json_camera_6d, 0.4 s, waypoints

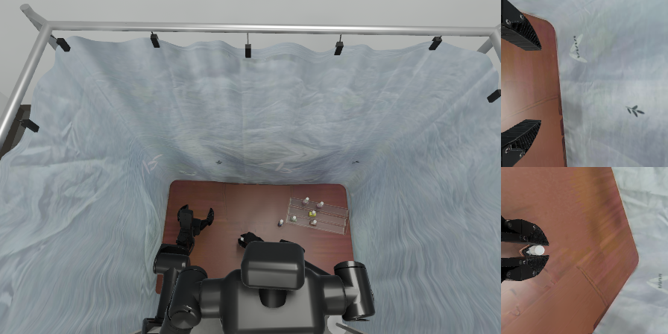R -42 363 1376, -58 -8 81, 56 -76 32, 15. L -239 188 1293, 13 -53 84, 99 13 -8, 105. Camera 1486, 0 -40 -92
{"right": {"position": [-0.042, 0.363, 1.376], "rotation": [-0.590, -0.644, -0.486, 0.564, -0.760, 0.322], "gripper": 0.015}, "left": {"position": [-0.239, 0.188, 1.293], "rotation": [0.070, -0.840, -0.538, 0.988, 0.131, -0.076], "gripper": 0.105}}

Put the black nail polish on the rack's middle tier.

{"right": {"position": [0.090, 0.273, 1.330], "rotation": [-0.552, -0.689, -0.470, 0.635, -0.712, 0.299], "gripper": 0.000}, "left": {"position": [-0.239, 0.188, 1.293], "rotation": [0.071, -0.840, -0.538, 0.988, 0.132, -0.076], "gripper": 0.105}}
